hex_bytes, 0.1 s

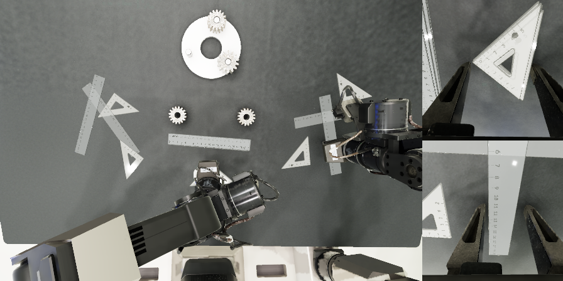R 302 550 -91, 0 100 0, 97 0 23, 42. L -3 541 -175, 5 100 4, 6 4 -100, 64. Camera 563, -1 99 -16, 100 1 0

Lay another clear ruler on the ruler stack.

800800800800800800DC17FF7FA7947FA7FB7F95B1
